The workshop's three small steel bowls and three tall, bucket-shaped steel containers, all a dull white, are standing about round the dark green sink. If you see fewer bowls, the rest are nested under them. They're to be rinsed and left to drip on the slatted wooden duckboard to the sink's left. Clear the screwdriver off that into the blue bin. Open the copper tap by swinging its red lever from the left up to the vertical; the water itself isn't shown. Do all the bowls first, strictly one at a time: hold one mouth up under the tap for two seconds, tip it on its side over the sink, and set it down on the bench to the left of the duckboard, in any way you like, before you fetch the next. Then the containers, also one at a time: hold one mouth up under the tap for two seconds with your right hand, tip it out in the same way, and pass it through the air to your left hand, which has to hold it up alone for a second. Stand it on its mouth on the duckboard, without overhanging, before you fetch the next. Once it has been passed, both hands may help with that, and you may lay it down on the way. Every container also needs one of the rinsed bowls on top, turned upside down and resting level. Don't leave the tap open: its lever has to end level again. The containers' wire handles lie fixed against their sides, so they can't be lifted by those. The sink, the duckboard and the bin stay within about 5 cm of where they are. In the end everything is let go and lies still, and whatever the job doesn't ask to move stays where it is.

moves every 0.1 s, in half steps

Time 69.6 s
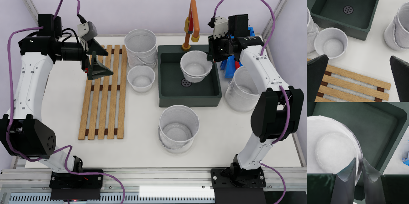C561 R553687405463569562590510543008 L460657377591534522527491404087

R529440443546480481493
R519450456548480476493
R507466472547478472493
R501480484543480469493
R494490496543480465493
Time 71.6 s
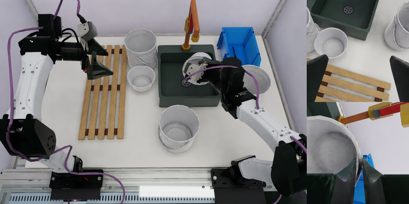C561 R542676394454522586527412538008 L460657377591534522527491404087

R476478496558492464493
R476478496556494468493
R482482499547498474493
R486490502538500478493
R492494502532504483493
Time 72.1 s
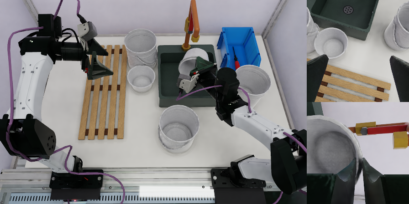C561 R536674393448510585510402518008 L460657377591534522527491404087

R493500499526504486493
R492504497525506486493
R494506496521506488493
R494508496521506488493
R499508498517506490493
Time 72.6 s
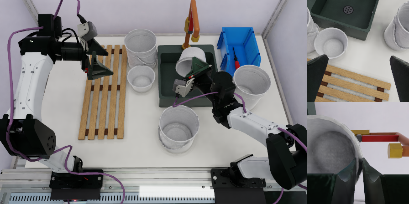C561 R533674392446506584503400509008 L460657377591534522527491404087

R504506500515508493493
R509506500511508495493
R511506499510508498493
R510508498508508498493
R510510498505508497493
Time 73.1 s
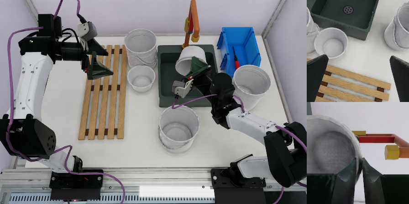C561 R532674392446504584500400505008 L460657377591534522527491404087

R510510498504508498493
R507500501504506500493
R505492502505504502493
R503492501
R500496500
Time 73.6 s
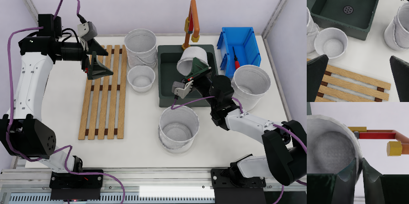C561 R533675392449502586500400502008 L460657377591534522527491404087

hold
hold
R497504499
R497504499
R499504498
R499504498
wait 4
R471496494497488499493 L505502502
R441490487497478499493 L509506505500498500500
R419486482497470499493 L511508506503496501500
R406470482500464500493 L515510509
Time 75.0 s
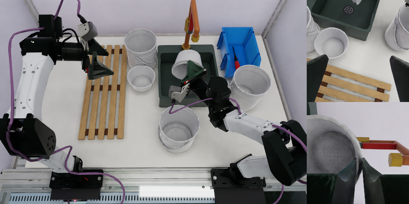C561 R526677389442505581498400505007 L461658378591534523528490404087

R404454487501462502493 L517506508505494502500
R408446492502464504493 L517498508507496501500
R407440490502464504493 L514496507507494501500
R406442488499464503493 L513496509507496501500
R410446486496464502493 L515500509505496502500
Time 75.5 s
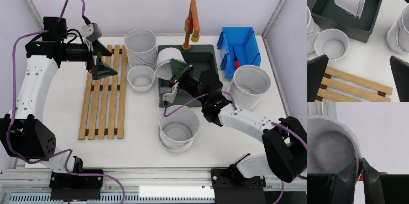C561 R510669386426504567498400504007 L463660379591534524529490405087

R411444484494462501493 L512500508505498502500
R415444482493462499493 L512502508
R419448482491464500493 L508502507
R439460486493472499493 L507504506
R448470487493476499493 L507504506501500502500
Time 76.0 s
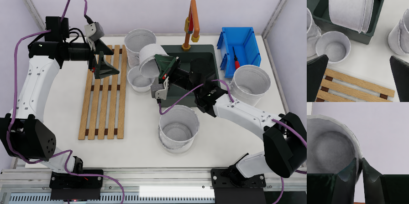C561 R497661384414505552497400505007 L465660380591533524529491405087

R456476490493480499493 L504504505
R458472491493482499493 L504504505
R460466490496482502493 L504504505499502503500
R467466491496484502493 L505504506
R471468494497486503493 L505504506
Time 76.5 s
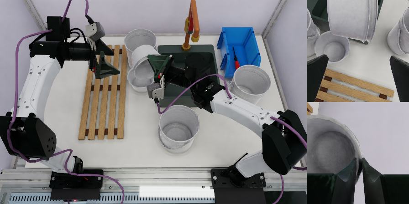C561 R490659382410508542495400508007 L465661381591534523528490405087

R473472495496488502493 L503500505
R473472495496490502493 L501494502
R473470495496490502493 L499494503
R478470495499490503493 L499494503503502501500
R484472499499492503493 L500496500
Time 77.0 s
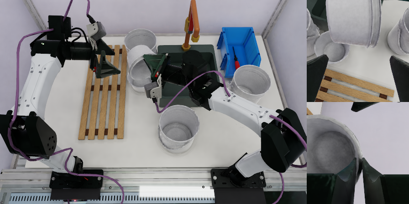C561 R487658381408509538494401509007 L465661381591534523528490405087

R489476501499494503493
R490478502
R492476502
R493476503
R495476503
